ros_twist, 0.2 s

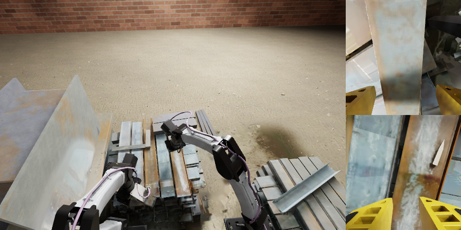R 405 30 58, 31 11 -95, 33 -94 0, 29. L 166 248 48, -1 0 -100, -91 41 1, 65. Camera -110 63 858, 70 -4 -71, -7 -100 -1

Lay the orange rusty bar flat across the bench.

right_twist: {linear: {x: 0.000, y: 0.000, z: 0.000}, angular: {x: 0.00, y: 0.00, z: 0.00}}
right_gripper: {position: 0.028}
left_twist: {linear: {x: 0.000, y: -0.002, z: -0.001}, angular: {x: 0.00, y: 0.00, z: 0.00}}
left_gripper: {position: 0.065}
